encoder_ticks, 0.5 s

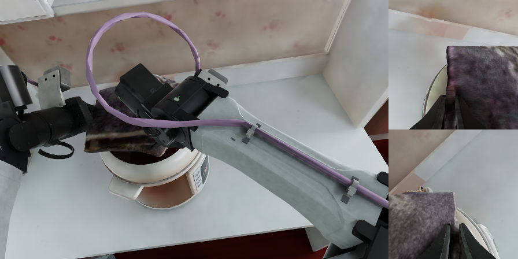R joints 54 103 104 -63 43 78, 338 38 291, 75 -12 -65, -43 -84 -34, 8. L joints 18 63 70 -48 20 -6, 316 271 312, 78 -11 -62, 10 -95 30, 9. Camera -1 -14 691, 58 11 -81, 6 -99 -9
2657,3217,3228,1334,2532,2938,8,2252,2770,2840,1507,2280,1984,9

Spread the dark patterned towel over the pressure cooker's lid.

2658,3218,3226,1324,2538,2942,0,2253,2769,2839,1507,2285,1987,0
